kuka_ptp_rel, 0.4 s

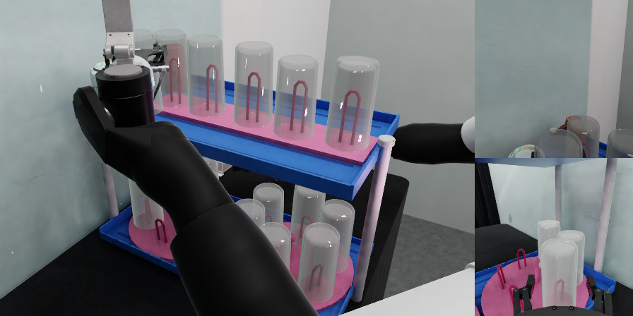R joints 34 26 -28 -48 38 -14 50, 621 -157 138, 65 76 1, 76 -65 0, 70. L joints -61 37 36 -76 -57 27 -26, 656 76 449, 64 -77 -1, -77 -64 0, 56. Camera 165 589 631, 44 -75 -49, -86 -50 0

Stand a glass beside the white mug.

R: GRIP(71.4)
L: PTP_REL {A1 1.63, A2 -0.53, A3 0.54, A4 0.06, A5 0.62, A6 -1.81, A7 0.31}
L: GRIP(43.1)
